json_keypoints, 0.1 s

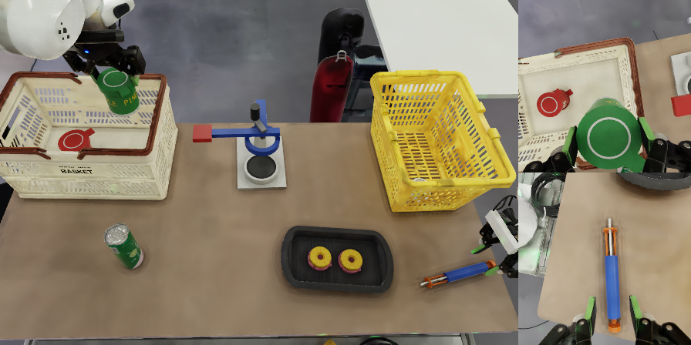R 297 -518 73, -8 34 -94, 97 24 1, 46. L 617 278 303, 25 0 -97, -5 -100 -1, 77. Camera -10 -4 864, 57 -2 -82, -2 -100 2
{"right": {"points": [306.5, -557.9, 185.2, 265.4, -525.5, 72.3, 329.1, -509.6, 72.8]}, "left": {"points": [586.8, 277.8, 419.4, 614.4, 229.2, 302.7, 619.3, 325.9, 303.7]}}

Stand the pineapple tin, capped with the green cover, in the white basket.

{"right": {"points": [306.5, -558.0, 185.2, 265.7, -525.4, 72.4, 328.7, -509.6, 72.9]}, "left": {"points": [597.1, 321.7, 388.5, 627.2, 292.3, 272.6, 629.1, 348.8, 272.5]}}
